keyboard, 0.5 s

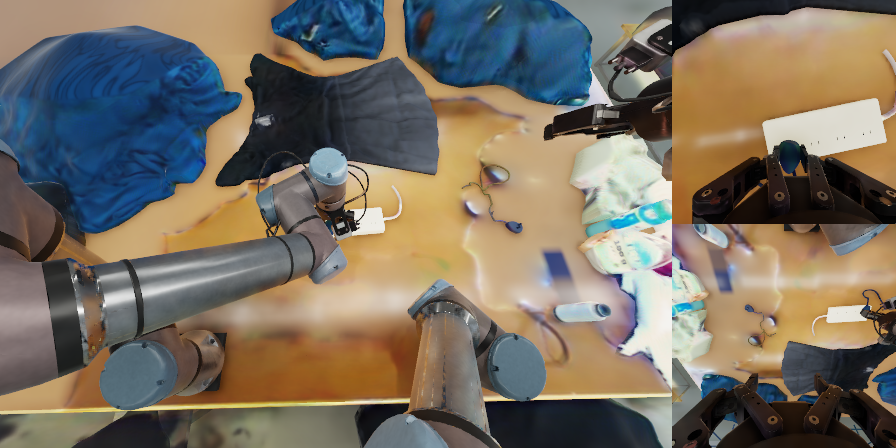R 408 326 308, 0 86 50, -100 0 -1, 88. L -9 710 294, 0 100 0, 99 0 -12, 35. Camera 764, 1 92 38, 100 -1 0

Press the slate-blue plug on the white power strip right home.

R> x1 L> d1 r14 x35
